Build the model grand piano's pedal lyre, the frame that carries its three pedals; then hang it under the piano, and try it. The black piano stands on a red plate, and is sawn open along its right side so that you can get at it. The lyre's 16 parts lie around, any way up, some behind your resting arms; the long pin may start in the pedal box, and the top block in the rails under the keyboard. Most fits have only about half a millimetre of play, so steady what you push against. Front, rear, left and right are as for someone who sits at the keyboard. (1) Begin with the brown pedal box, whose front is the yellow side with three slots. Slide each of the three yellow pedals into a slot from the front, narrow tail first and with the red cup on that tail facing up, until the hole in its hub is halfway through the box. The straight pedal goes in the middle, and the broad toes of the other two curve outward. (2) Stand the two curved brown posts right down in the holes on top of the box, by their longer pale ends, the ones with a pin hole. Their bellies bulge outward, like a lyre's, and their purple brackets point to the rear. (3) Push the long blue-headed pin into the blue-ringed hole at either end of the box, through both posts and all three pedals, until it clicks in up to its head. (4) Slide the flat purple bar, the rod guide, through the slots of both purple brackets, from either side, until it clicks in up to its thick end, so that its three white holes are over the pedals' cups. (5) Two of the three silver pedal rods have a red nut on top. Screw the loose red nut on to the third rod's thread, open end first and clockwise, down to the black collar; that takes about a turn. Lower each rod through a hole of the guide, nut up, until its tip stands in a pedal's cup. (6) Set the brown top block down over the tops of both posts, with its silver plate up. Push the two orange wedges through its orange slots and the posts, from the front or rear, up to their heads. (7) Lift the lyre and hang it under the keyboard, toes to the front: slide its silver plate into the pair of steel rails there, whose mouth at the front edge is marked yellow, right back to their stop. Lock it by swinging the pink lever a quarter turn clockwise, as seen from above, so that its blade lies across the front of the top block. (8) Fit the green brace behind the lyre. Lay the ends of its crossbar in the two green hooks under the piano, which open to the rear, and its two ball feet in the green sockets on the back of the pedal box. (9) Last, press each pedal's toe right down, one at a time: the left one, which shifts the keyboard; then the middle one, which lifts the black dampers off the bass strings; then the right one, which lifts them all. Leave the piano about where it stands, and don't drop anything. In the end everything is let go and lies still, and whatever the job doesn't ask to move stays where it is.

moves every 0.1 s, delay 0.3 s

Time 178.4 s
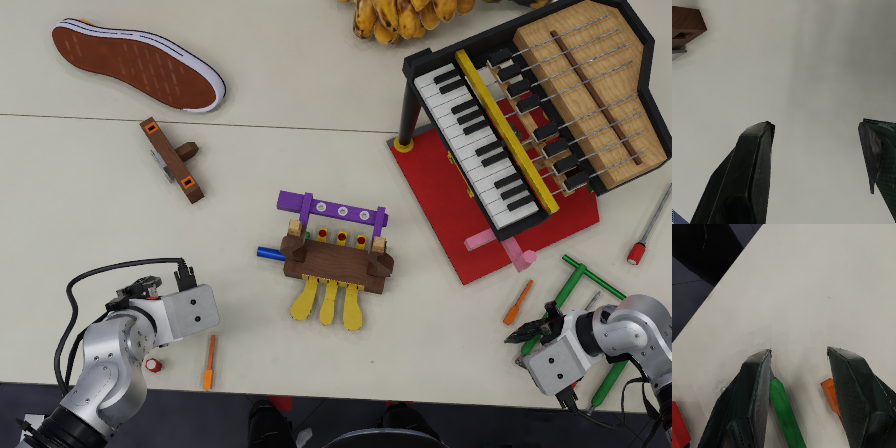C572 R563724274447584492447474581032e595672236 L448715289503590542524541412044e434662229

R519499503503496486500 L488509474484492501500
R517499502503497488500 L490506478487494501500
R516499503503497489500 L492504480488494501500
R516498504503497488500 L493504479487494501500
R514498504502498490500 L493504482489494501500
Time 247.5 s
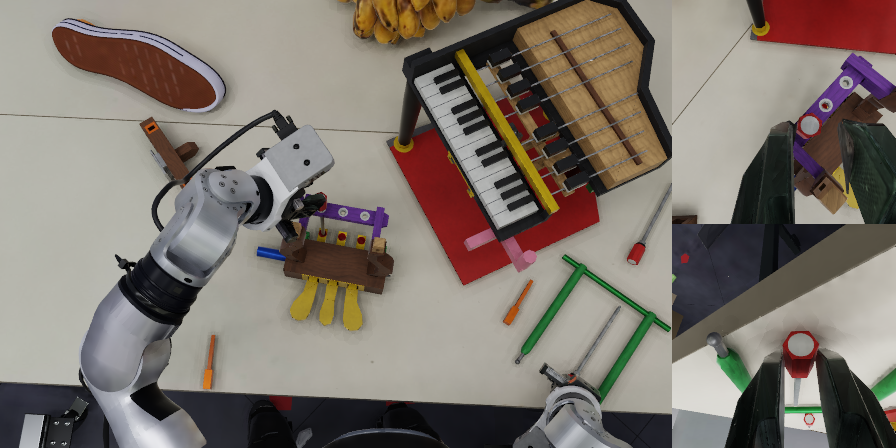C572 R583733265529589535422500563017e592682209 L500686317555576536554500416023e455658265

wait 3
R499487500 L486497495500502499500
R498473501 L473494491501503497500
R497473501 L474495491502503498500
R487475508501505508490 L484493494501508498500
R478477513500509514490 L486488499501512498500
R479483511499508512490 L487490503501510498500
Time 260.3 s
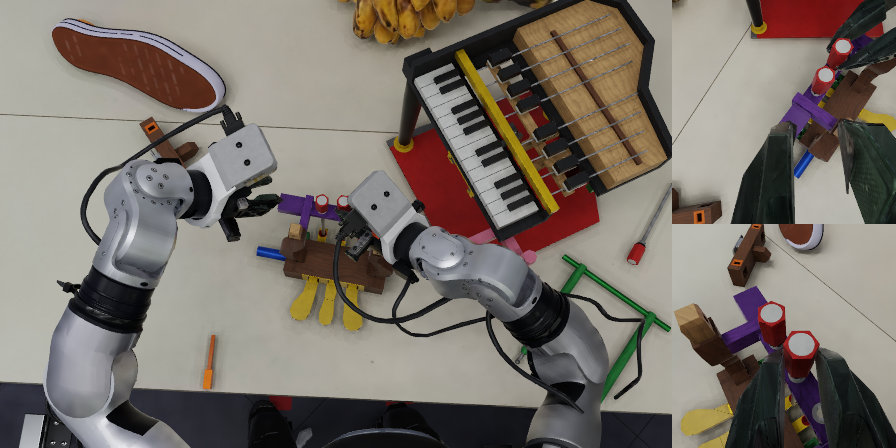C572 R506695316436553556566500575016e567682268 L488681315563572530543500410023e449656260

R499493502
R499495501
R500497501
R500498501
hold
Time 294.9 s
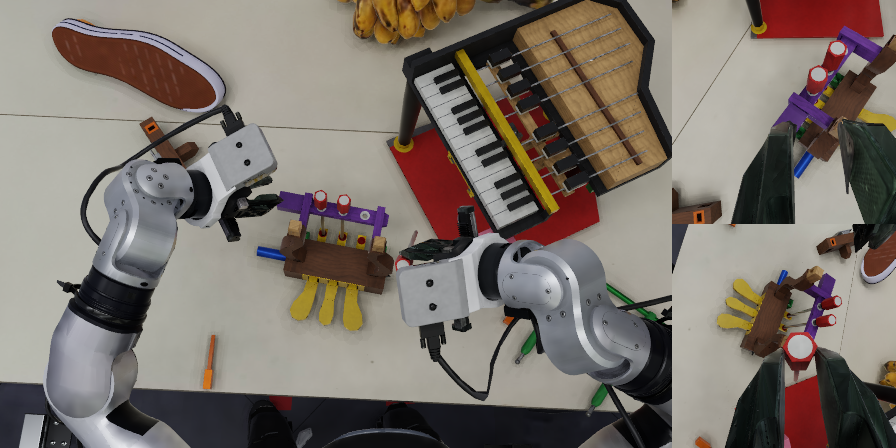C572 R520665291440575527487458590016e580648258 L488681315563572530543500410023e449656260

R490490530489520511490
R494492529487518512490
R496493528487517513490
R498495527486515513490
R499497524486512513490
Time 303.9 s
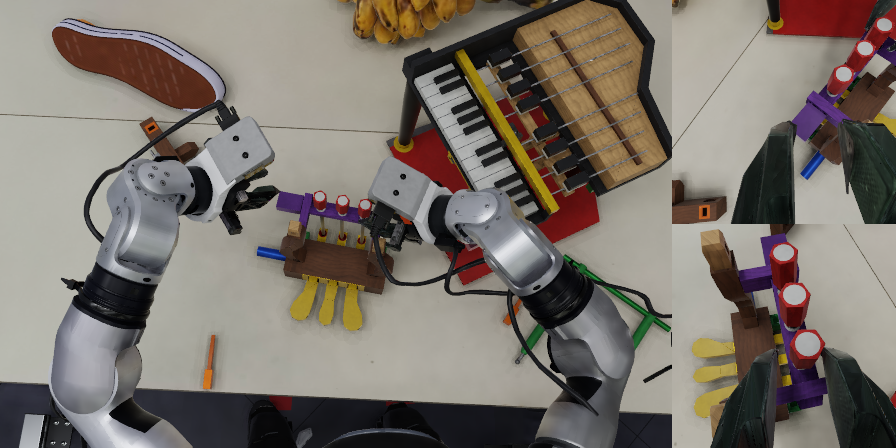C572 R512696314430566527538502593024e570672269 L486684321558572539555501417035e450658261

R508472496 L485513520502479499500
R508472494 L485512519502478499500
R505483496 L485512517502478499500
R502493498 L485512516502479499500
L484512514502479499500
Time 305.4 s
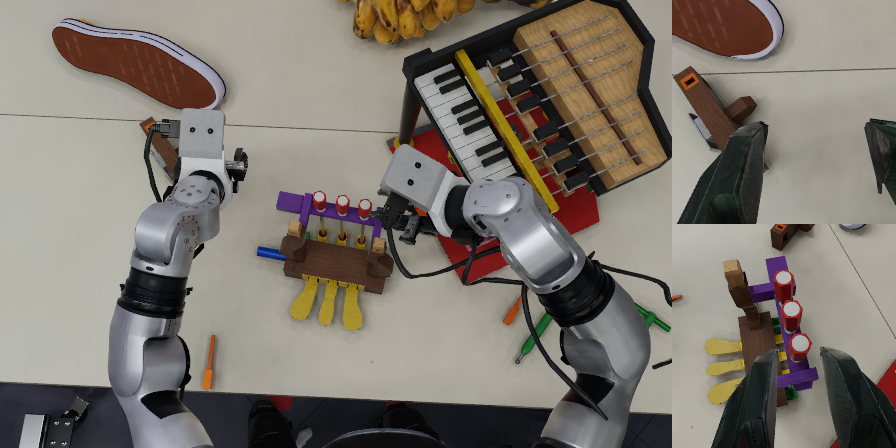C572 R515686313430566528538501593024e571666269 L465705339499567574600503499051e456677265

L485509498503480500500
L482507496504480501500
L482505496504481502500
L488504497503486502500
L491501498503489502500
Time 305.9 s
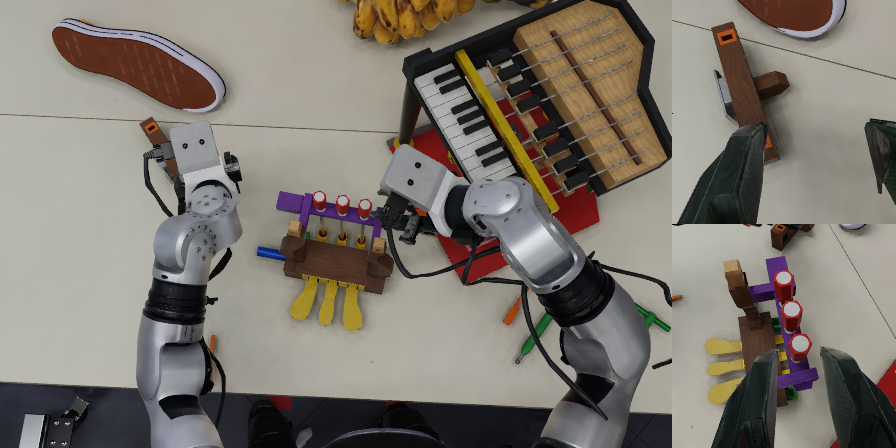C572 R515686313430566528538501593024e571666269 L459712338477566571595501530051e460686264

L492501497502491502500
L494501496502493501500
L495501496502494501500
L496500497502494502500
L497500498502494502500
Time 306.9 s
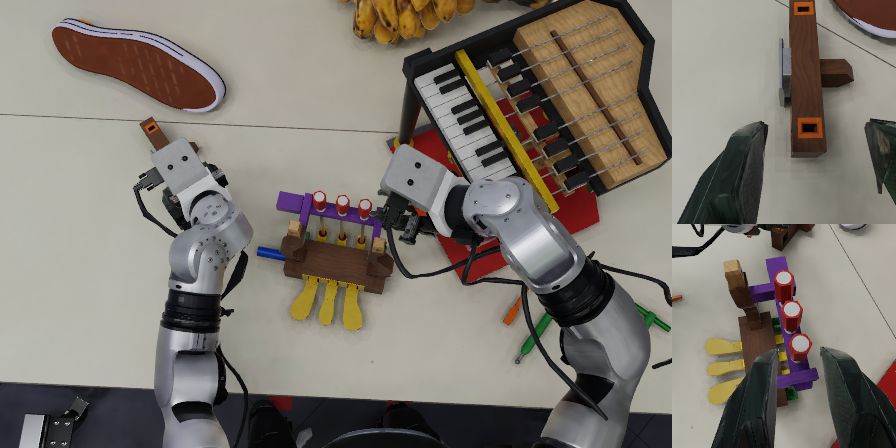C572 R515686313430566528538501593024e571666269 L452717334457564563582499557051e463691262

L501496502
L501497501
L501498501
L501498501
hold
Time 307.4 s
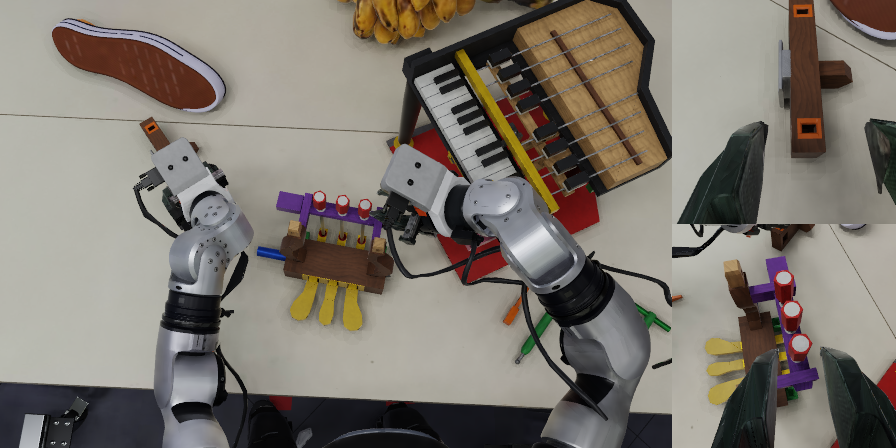C572 R515686313430566528538501593024e571666269 L452717334456563564582500557051e463692262

hold
L497507504
L494513507
L493516508
L495515507
L498510504
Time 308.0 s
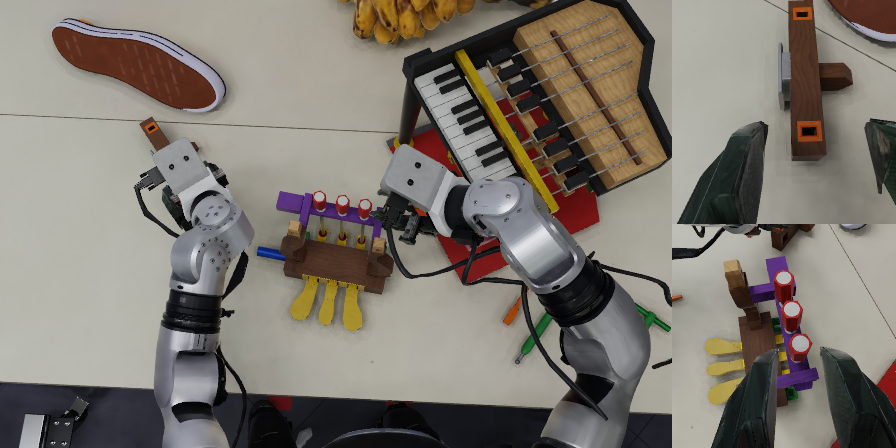C572 R515686313430566528538501593024e571666269 L451717335456563564583500556051e463691262

L498508503
L499507504
L499508505
L499508504
L499508504
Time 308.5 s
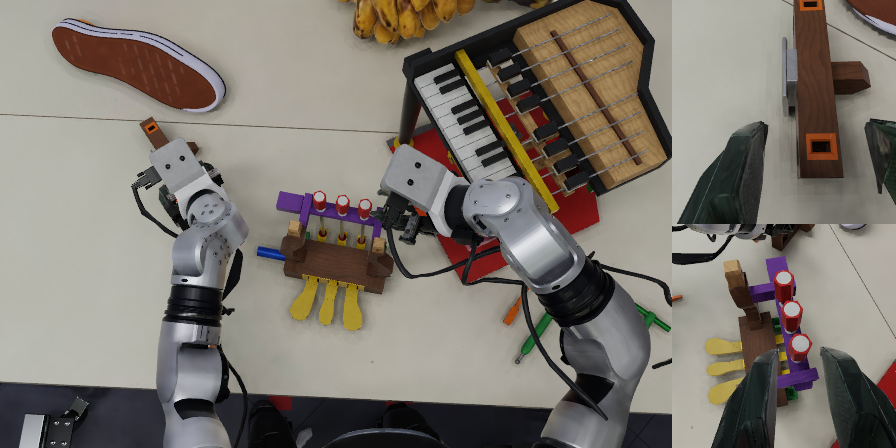C572 R515686313430566528538501593024e571666269 L449722337455563564582501557051e464690263

L499508504
L500505503
L500503501
L502501500500500500460
L502500501500500500460
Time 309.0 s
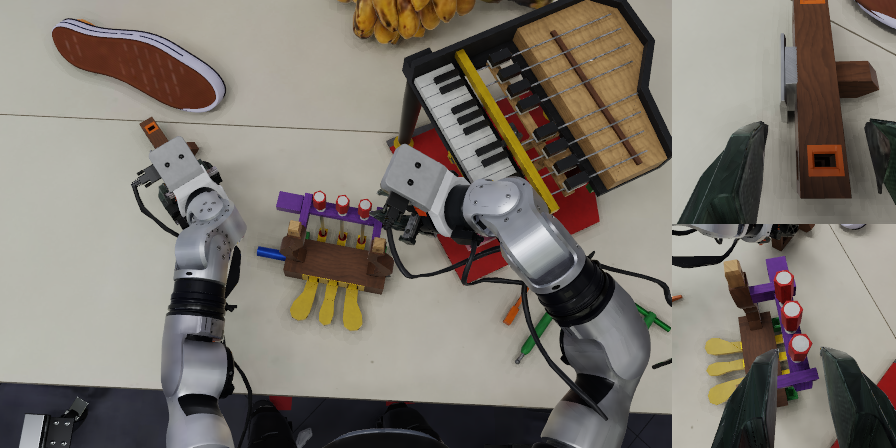C572 R515686313430566528538501593024e571666269 L448725338455563564582500557051e465689265

L502500501500500500463
L502501500500500500479
L502501500500500500479
L502501500500500500479
hold
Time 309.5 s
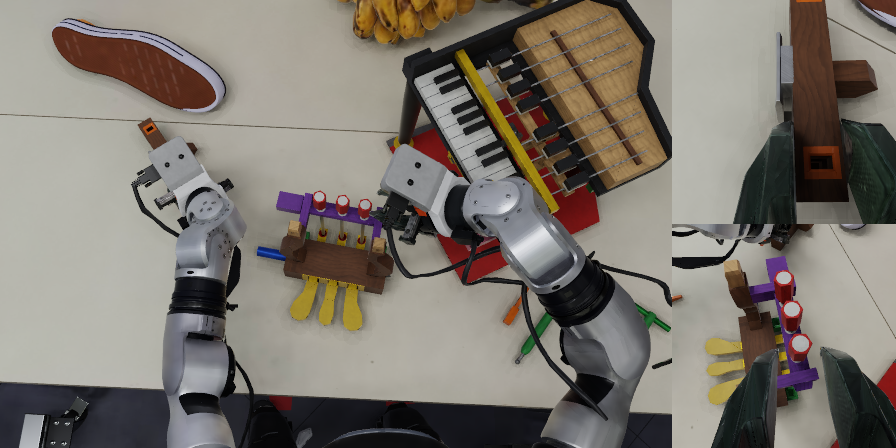C572 R515686313430566528538501593024e571666269 L448726339455563564582500557022e465689265

hold
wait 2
R488498491503499507500 L500486500
R476496482506498513500 L500471501
R478496482506498512500 L501472502
R478492480508498514500 L500476494506505504490
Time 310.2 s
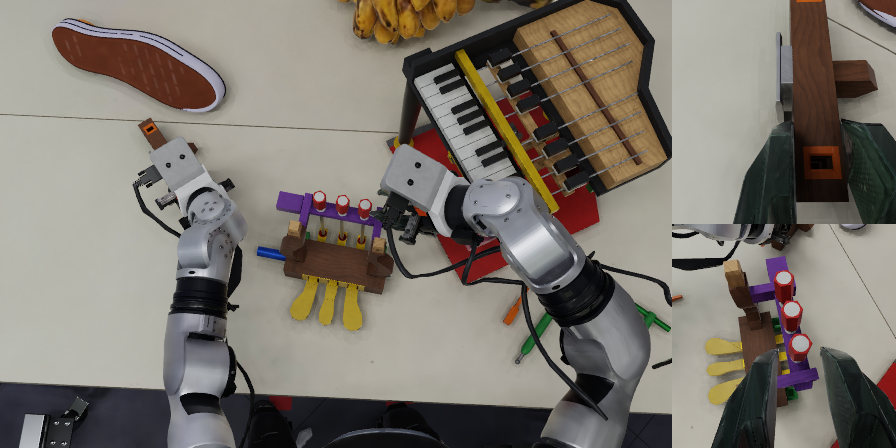C572 R515686312429565528538501592024e571669268 L448725338455563563582501557022e465690264

R478494478508499517500 L501482485508511509490
R478495472510498520500 L506476482512515512490
R483492473512500521500 L513470486514516512490
R494495474513502521519 L516469487515516511490
R501497474512502521519 L515469487515515512490
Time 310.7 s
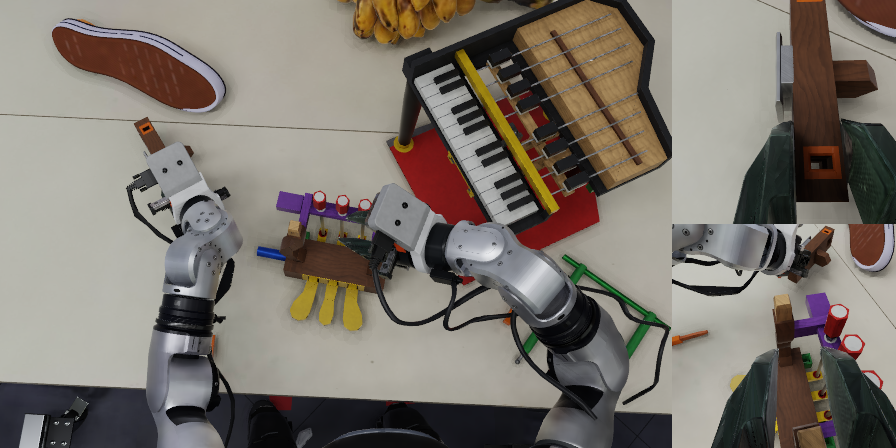C572 R505687304417547531536502593024e572681265 L448719334456558569586506551022e460692260

R515500478514505520511 L513469487516515512490
R525503480514507519500 L514470487516515511490
R518500486511504512500 L508477492512509507490
R519500490510504510500 L507478495511507505490
R525506491508505509500 L505480494510507506490
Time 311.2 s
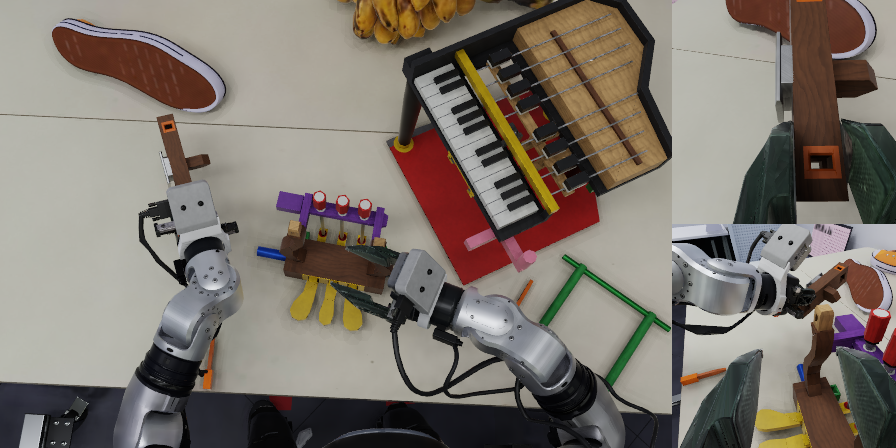C572 R508690293410512542543503590042e577699246 L455709326469534589595515527022e451697247

R533516491507507510500 L505480491511508507490
R531517495508507510500 L507479492512508507490
R529521497507507510500 L508478492512508507490
R529526497506507510500 L507478492512508508490
R518518496504504506500 L503483495508505505490
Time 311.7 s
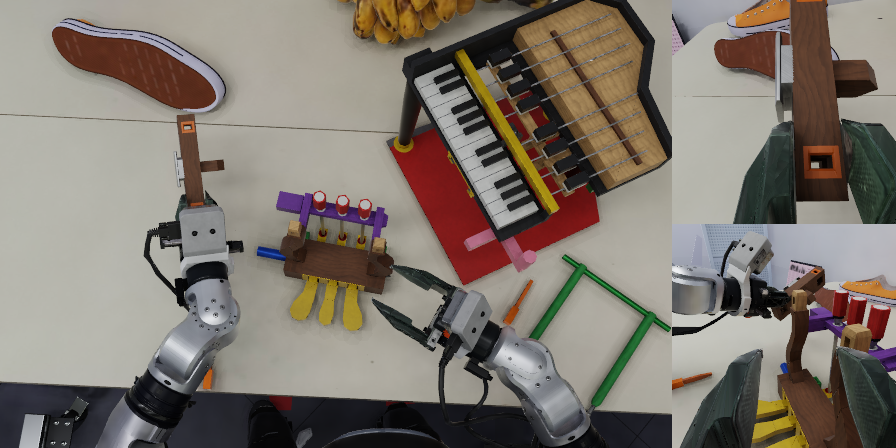C572 R520694291415492552552500585042e579704226 L460703323480520596597520516022e446697241

R507509495502501502500 L506481494510507506490
R499503494 L509477491513510509490
R497503494e496502495 L512474488515513511490
R497503495e496502495 L515471488516514511490
R497504495 L515472488516514512490
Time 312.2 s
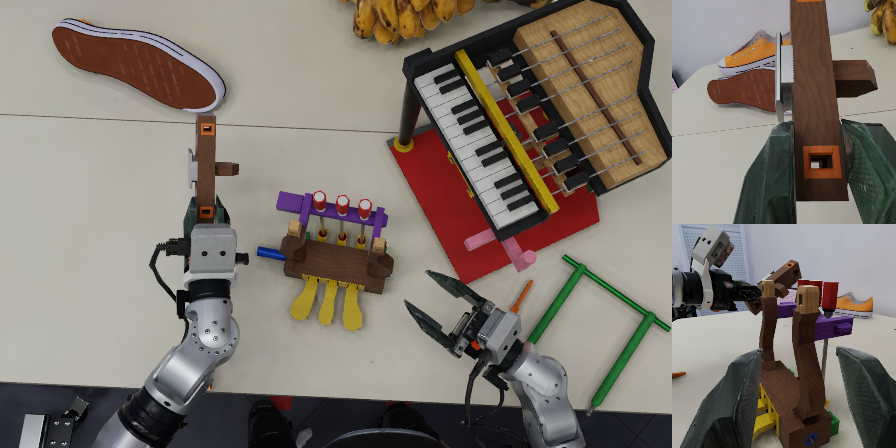C572 R528700291420482557558499581042e575707219 L464697320492506599596529506022e443695236

R497501495 L516472489517514512490
R497500496 L516474489516514512490
R497500498 L516475489516514512490
L515478489515513513490
L515479489515513513490
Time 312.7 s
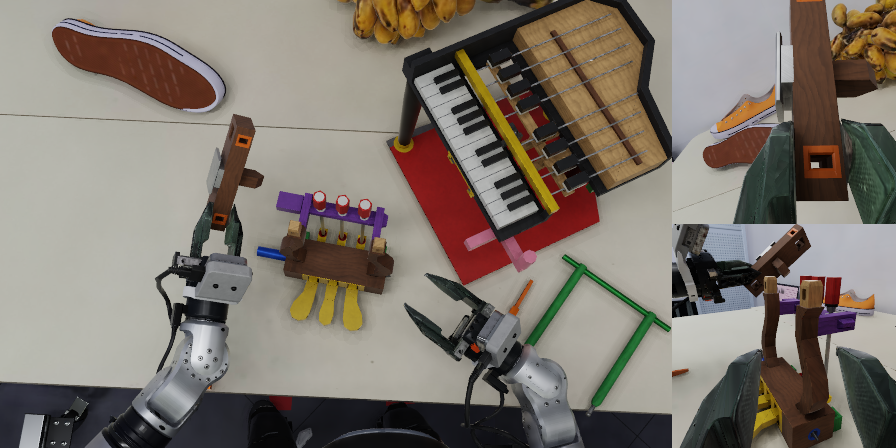C572 R528701290420483557558500582042e575707218 L472689315513488598590543493022e440692231

L514480489514513513490
L514482490514514513490
L514484491513513514490
L514484491514513514490
L513487491513512515490
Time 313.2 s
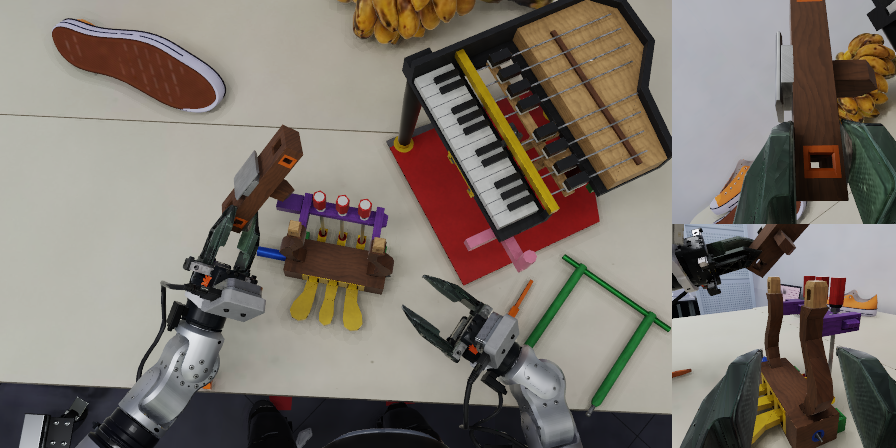C572 R527701290419483556557500582042e574707218 L481680310541472587577562484022e438688231

L512488492513512515490
L512491493512512516490
L511493494511511516490
L509496495511510516490
L508498496510509517490e502499509
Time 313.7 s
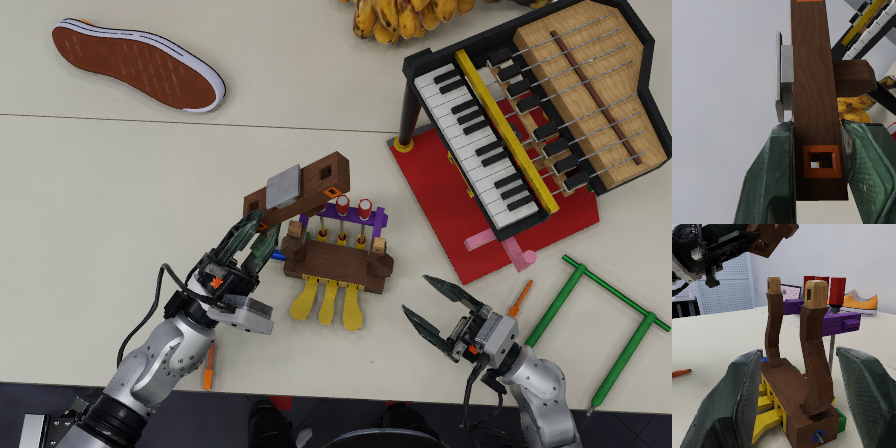C572 R527701290419483556557500582042e574707218 L488676306562468572559579483022e437686233

L507501498510508518490
L505503499510507518490
L503506500510506518490
L502511501509505519490
L499513503507503517490
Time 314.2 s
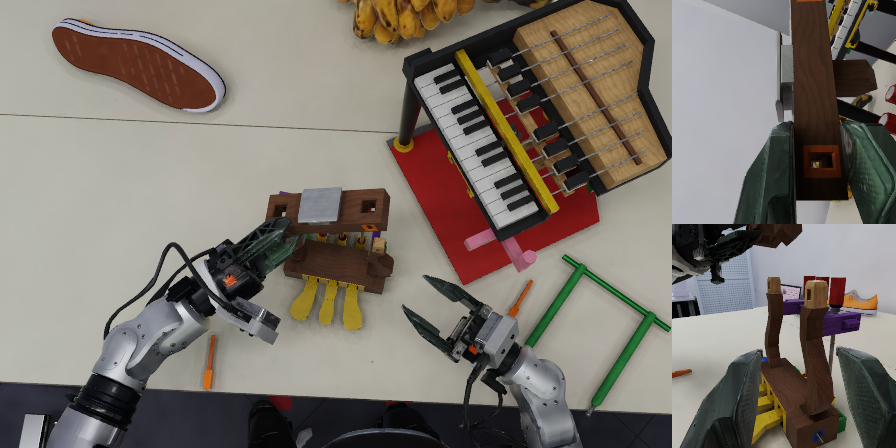C572 R527701290419483556557500582042e574707218 L495676304581479554533594488022e438685238

L497512504505501514490
L495510505504499510490
L495506504504499507490
L495500504503498503490
L495498503
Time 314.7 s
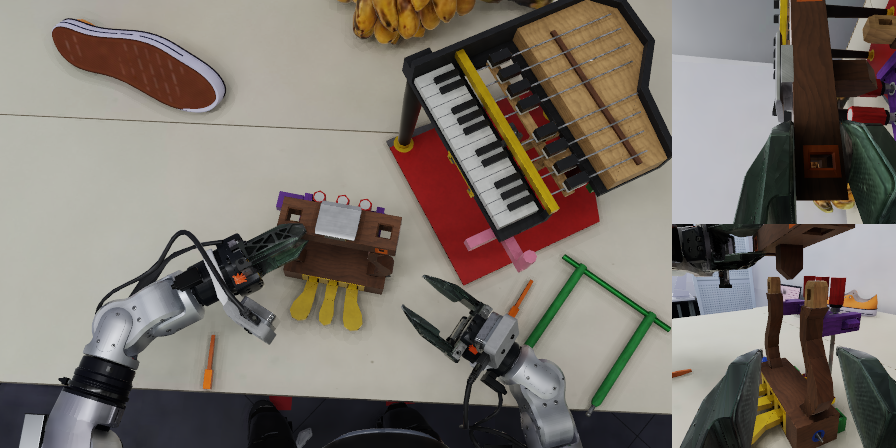C572 R527701290419483556557500582042e574707218 L498684303589498545503600498022e439683242

L495498504501498498490
L495500503501498498490
L494501504501498498490
L495498503502498497490
L495496504501498497490
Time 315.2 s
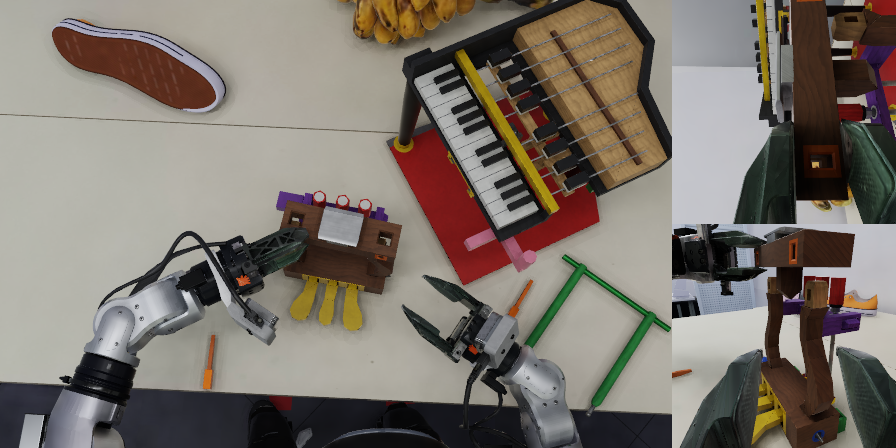C572 R527701290419483556557500582042e574707218 L498687303590503544497600499022e439684243

L494493503501498497490
L494492503501498497490
L495491503501498497490
L494492504501498497490
L495492504501498497490
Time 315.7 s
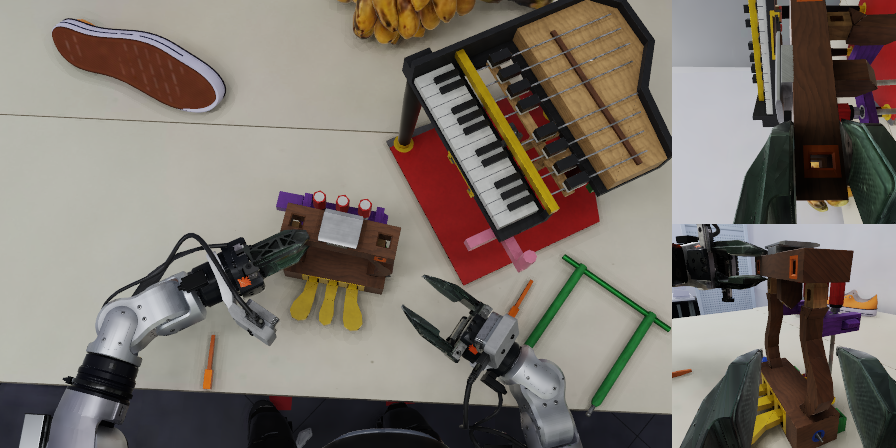C572 R527701290419483556557500582042e574707218 L498689303590503544497600499022e440685243

L496495502
L499496500
hold
hold
hold
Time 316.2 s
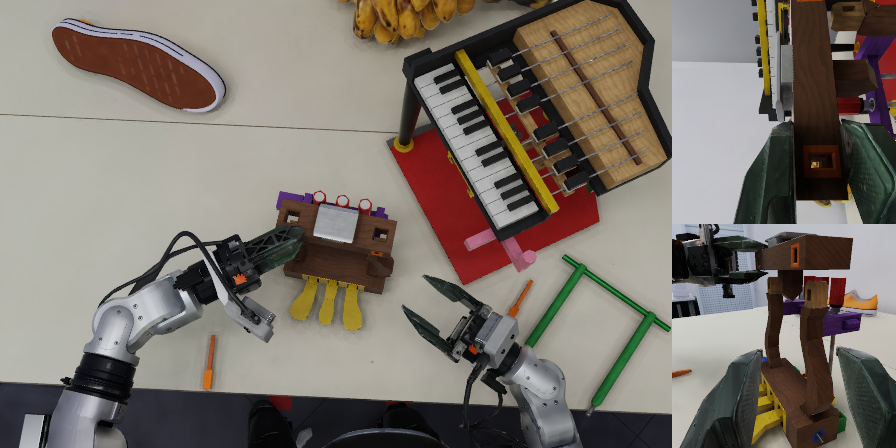C572 R527701290419483556557500582042e574707218 L497687304589500545500600500022e440685243

hold
L500504500
L500507500501499501490
L500509501
L500510501
L501508501
L500509500
L500510500
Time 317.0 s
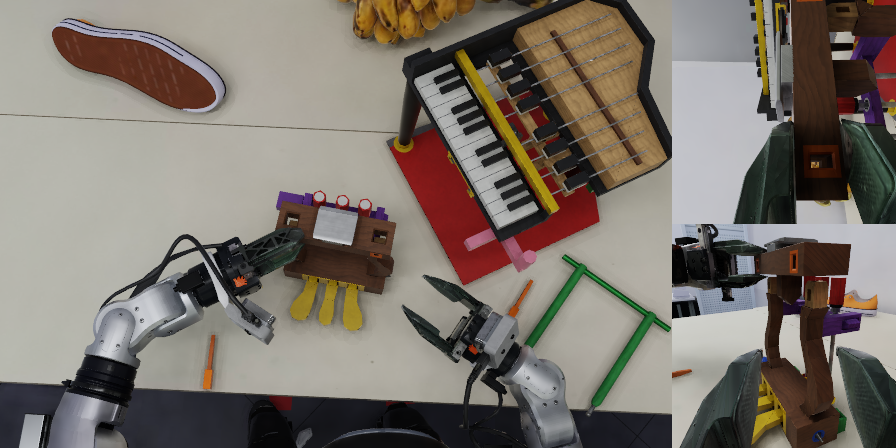C572 R527701290419483556557500582042e574707218 L497688304589499546500600501022e440685242

L501511500
L501512500
L501512500
L501513499
L501512499
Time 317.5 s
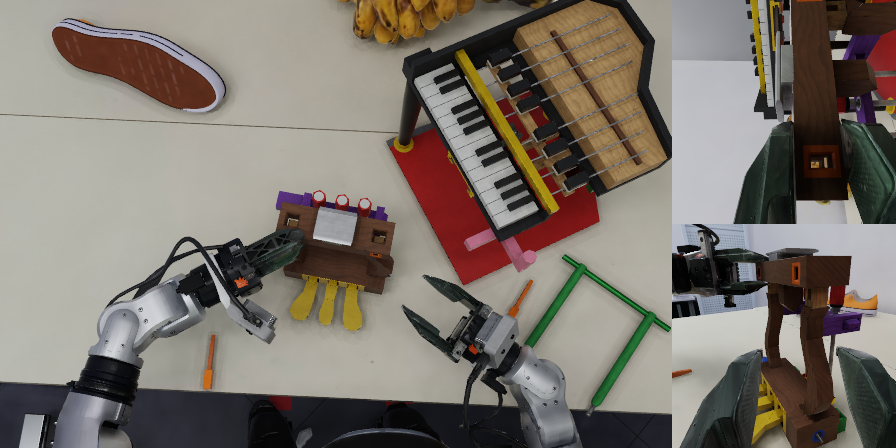C572 R527701290419483556557500582042e574707218 L497691304589499546500600502022e440687242

L501510499
L501506500
L501504500
L501504499
L501503499
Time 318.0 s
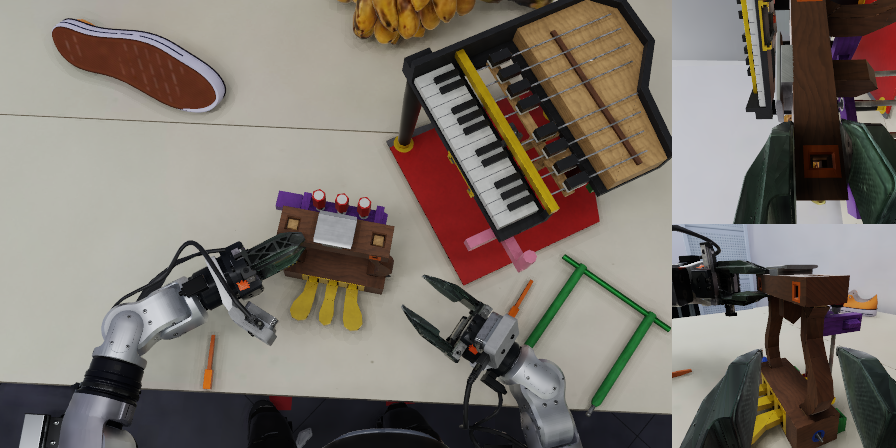C572 R527701290419483556557500582042e574707218 L496694304589499547500600501022e441688242

L501503499
L501503499
L501502500
hold
hold
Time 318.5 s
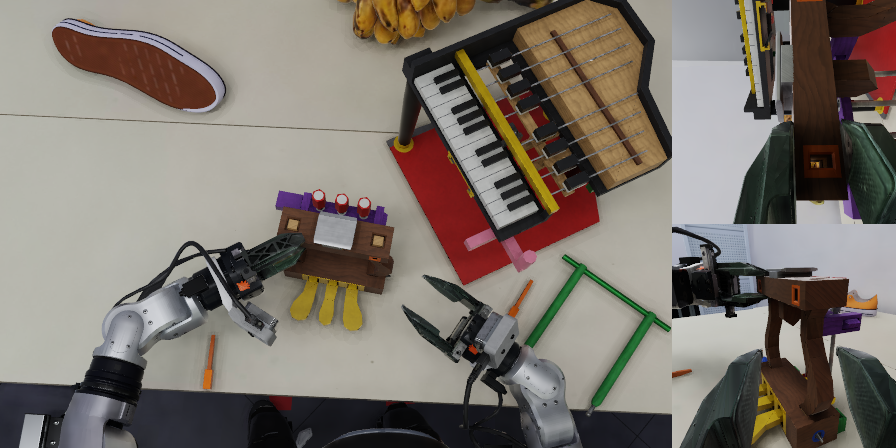C572 R527701290419483556557500582042e574707218 L497694304589499546500600501022e441688242

hold
L500501500499500500514
L500501500499500500512
L500501500500500500509
hold
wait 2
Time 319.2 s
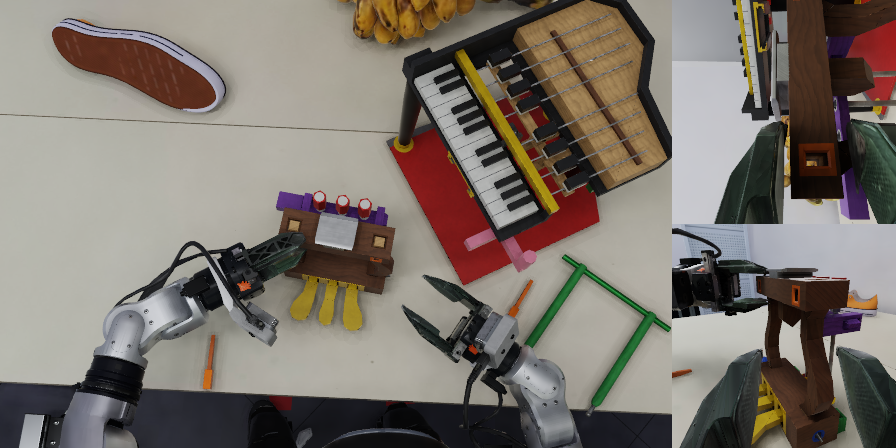C572 R527701290419483556557500582042e574707218 L497695304589500546499600501032e441688243

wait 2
L490499495
L481498491
L475499487
L475498487
L482501490500501508500
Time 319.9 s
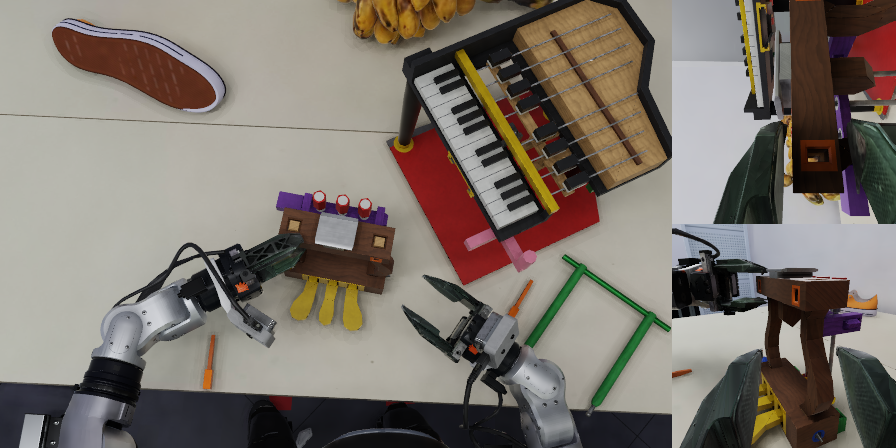C572 R527701290419483556557500582042e574707218 L494695303589500546500600501032e440687241

L489504493499502516500
L493507494499502521500
L494507494498502522500
L494507494498503521500
L493508495498503521500
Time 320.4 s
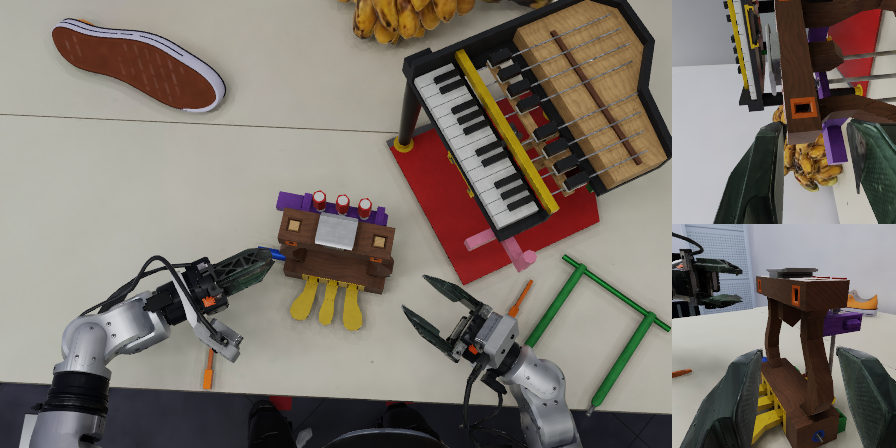C572 R527701290419483556557500582042e574707218 L486696299588514545484599501032e437681238

L492511493497503522507
L491512492497503522507
L491511491497503522500
L491512491497503522500
L490512490497503522500
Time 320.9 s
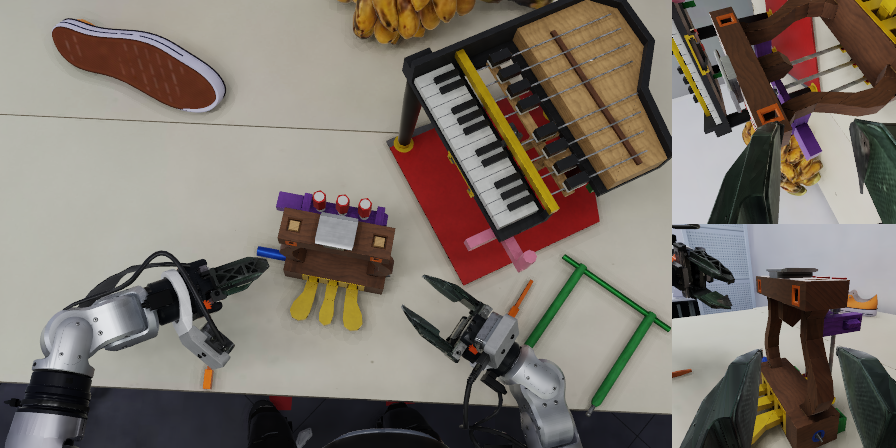C572 R527701290419483556557500582042e574707218 L483699296582541540455589501037e435673238

L490513490497504522500
L488514489497504522500
L487515488497504522500
L486516486497503522500
L486516486497503522500
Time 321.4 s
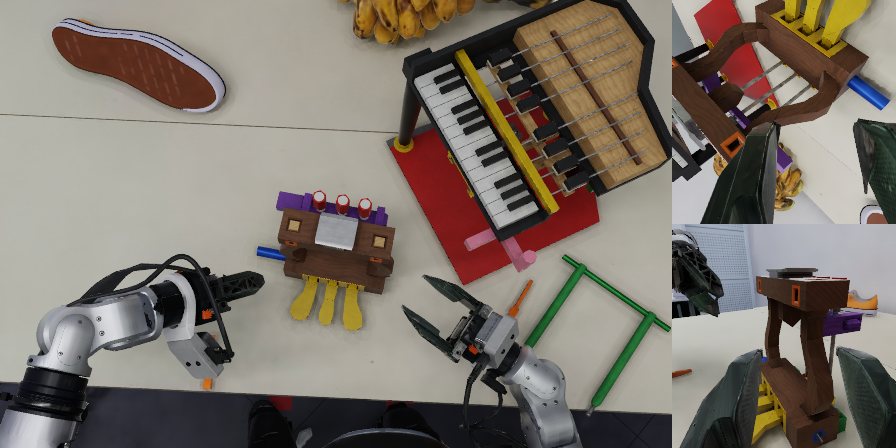C572 R527701290419483556557500582042e574707218 L479703293566567534428569504039e435667237

L486516485498503522500
L486516484498503522500
L484518480498503523500
L482519478498503523500
L481520473499502522500
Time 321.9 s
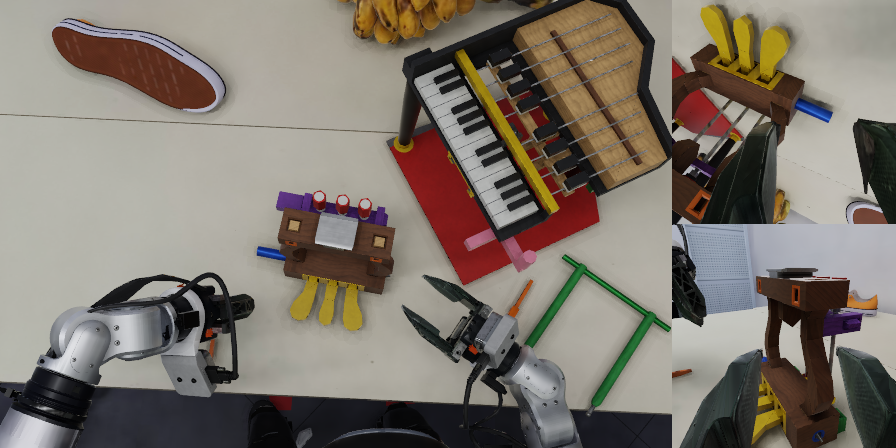C572 R527701290419483556557500582042e574707218 L474710287542586529409542509039e435664236

L480520472500500520500
L484516476501500516500
L490511481503499509500
L491509483504497505500
L491508483504497504500
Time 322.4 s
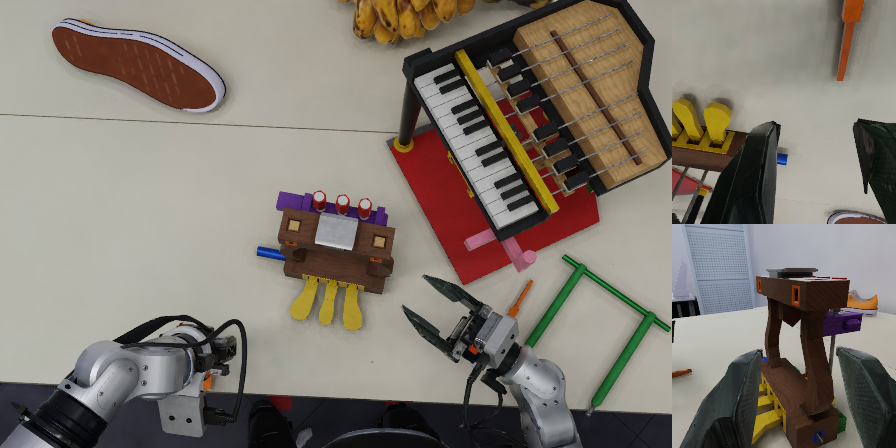C572 R527701290419483556557500582042e574707218 L466717275514596526401511512039e435657231

L495507486503497502500
L495507488502498502500
L494507489501498502500
L493506490500498502500
L493506490500497502500
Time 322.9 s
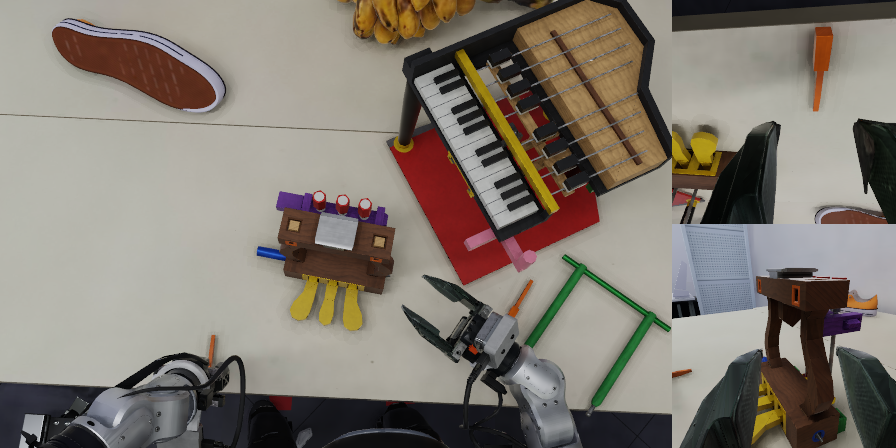C572 R527701290419483556557500582042e574707218 L464720268506595532400503510039e439646226

L493506489500497502500
L493506489500498502500e500501493
L494505492e498503493
L495505493
L494507490496498502500
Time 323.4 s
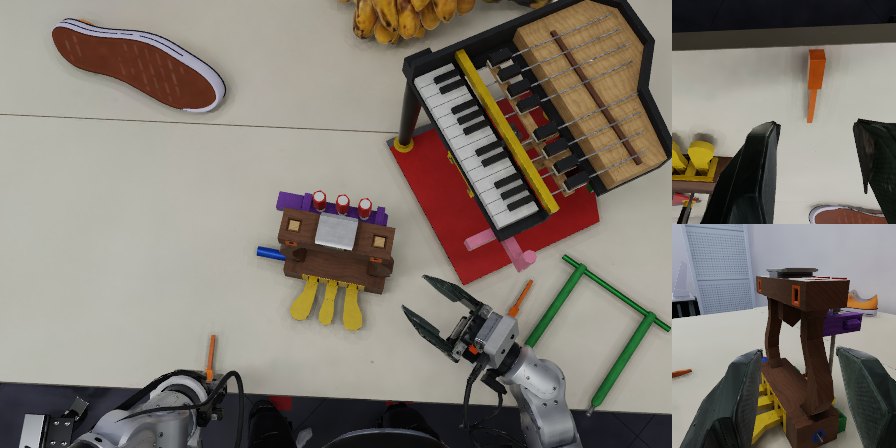C572 R527701290419483556557500582042e574707218 L463721265504594534400501508039e441643225

L495505494498498501500
L495504496
L495503496
L496502497
L497502498
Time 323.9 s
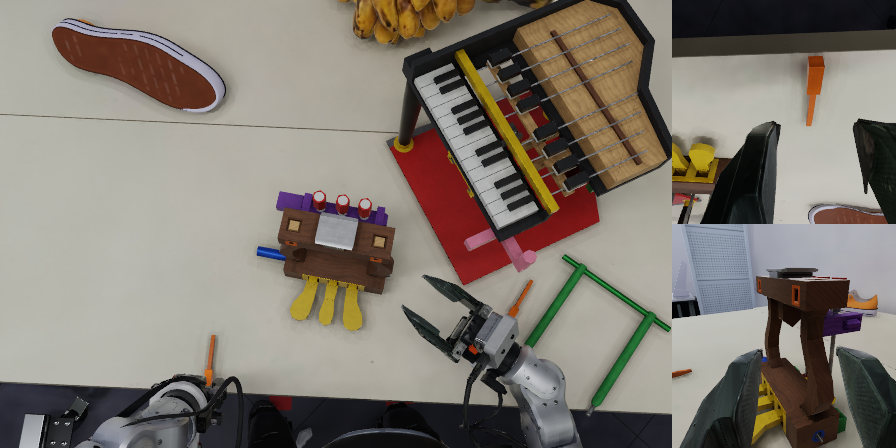C572 R527701290419483556557500582042e574707218 L462721264504594535400501507039e440644223

hold
hold
hold
hold
L500509503
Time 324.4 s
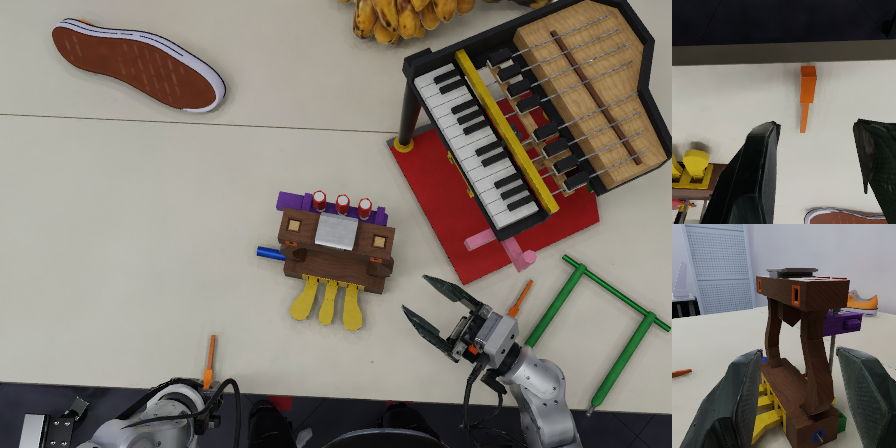C572 R527701290419483556557500582042e574707218 L461722263503594534400500506039e440645224

L499515505
L498517506501500501500
L496514505502500503500
L497509504
L498507503
L499506503
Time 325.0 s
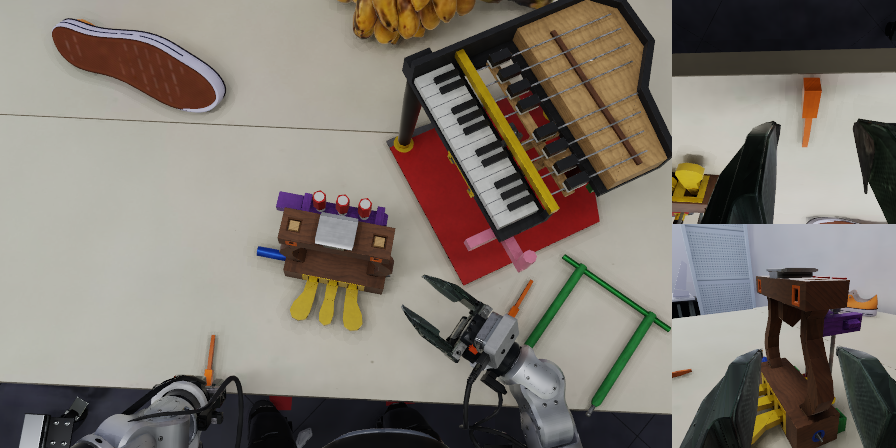C572 R527701290419483556557500582042e574707218 L461727265503594534400501506039e437649226

L500507502
L500507503
L500507503
L500507503
L499505502
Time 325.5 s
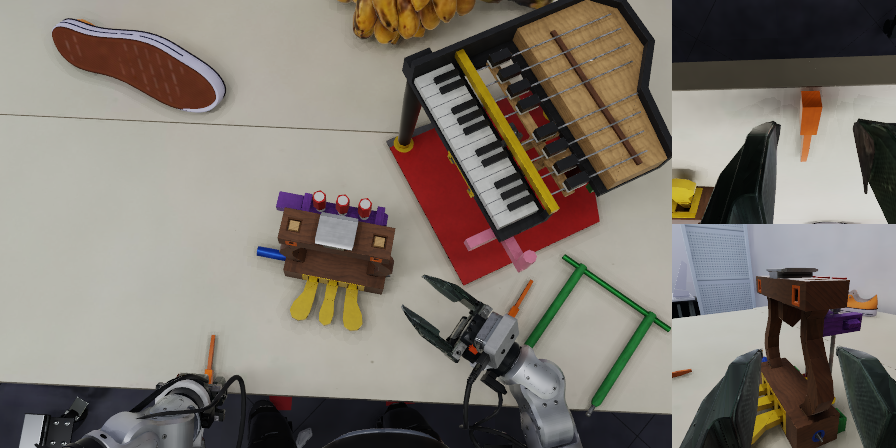C572 R527701290419483556557500582042e574707218 L461731266502594534400500506039e436654228

L500502501
hold
L501499500500500499461
L501499500500500499461
L501499500500500500476
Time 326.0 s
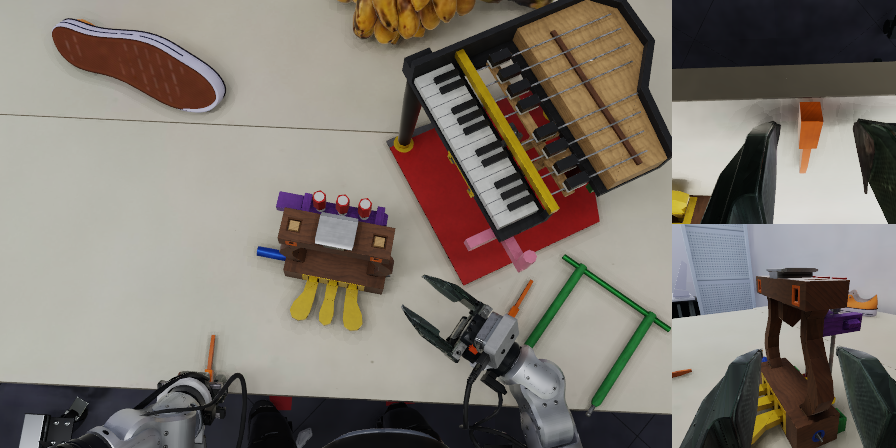C572 R527701290419483556557500582042e574707218 L461733266501594535400499506039e435657229

L501500500500500500491
L501500500500500500491
L502500500500500499491
hold
hold
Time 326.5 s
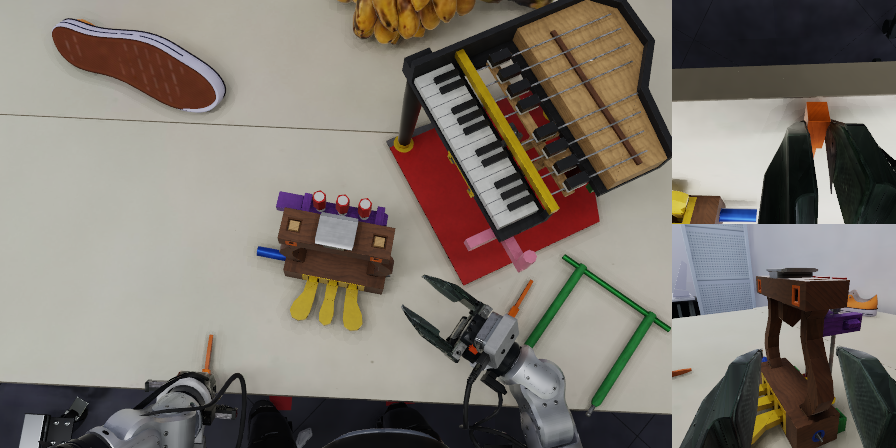C572 R527701290419483556557500582042e574707218 L460733266501594535400499506009e435656229

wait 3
R497504498500493500500 L500485500
R494509495500486500500 L499470499
R496509496499489501500 L501474499
R497509494498490501500 L515484505500502495491
R497509491499489500500 L528489514501504490491
R496510489499487500500 L532486520502504488491
R498507492499492500500 L519490514501502493491
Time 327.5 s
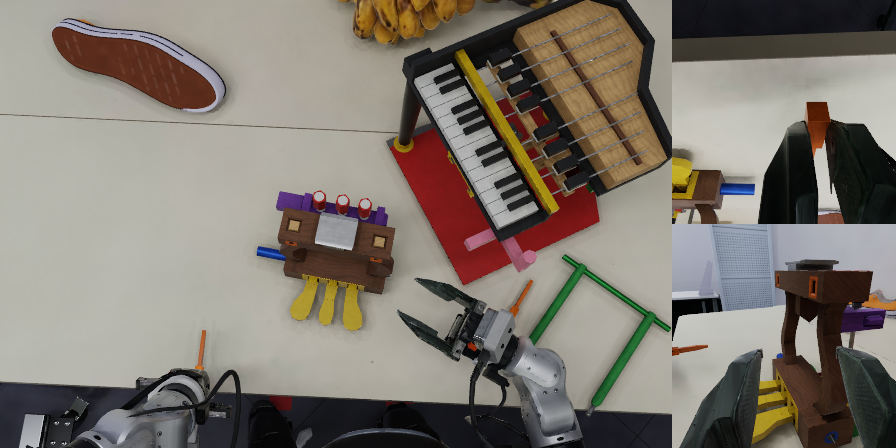C572 R526703289413483546547500588042e575708222 L461725267501594535400499506009e437650226

R498506505499492501500 L517486511501503495491
R498507516500491501500 L521480512501505496492
R498510523499489501500 L528474514501507494491
R500510514497493500500 L517483509500505496491
R502508519497495500500 L512479506499504501491
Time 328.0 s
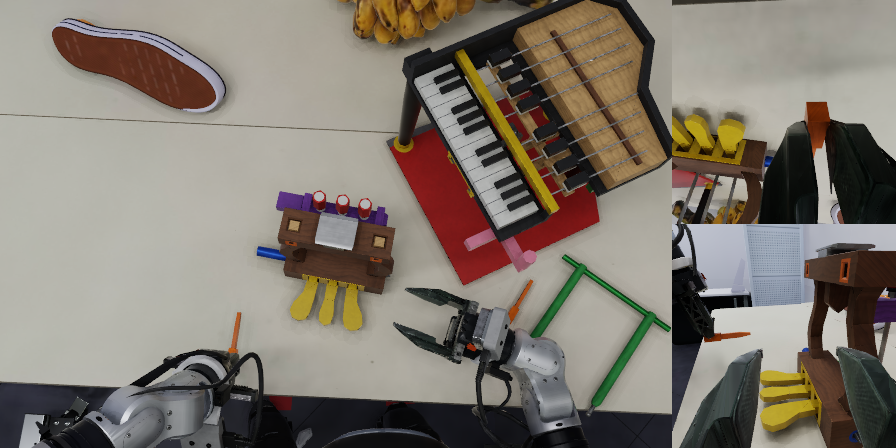C572 R524705287407483531532499595042e574708227 L472720273516592536402512512009e436654229

R502505527498496500500 L512471507499504504492
R502505537499496501500 L517463508498505505492
R503506524498498501500 L508476504498502504492
R504506511 L505481506498499505492
R504503502 L503482510499496507492
